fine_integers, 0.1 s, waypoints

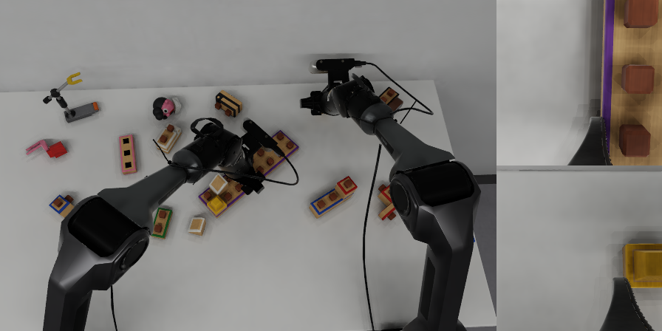R 536 -217 52, 50 1 -86, 1 -100 0, 41. L 376 -16 22, 15 -20 -97, -78 -63 1, 63. Camera 5 1 853, 43 -3 -90, -6 -100 1
53650,-21738,5224,-30300,-110,-8162,4078,37648,-1551,2236,27100,-12901,3444,6310

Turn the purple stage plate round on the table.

53652,-21810,5238,-30306,-29,-8191,3973,36760,-2077,2381,25145,-15871,3228,5156
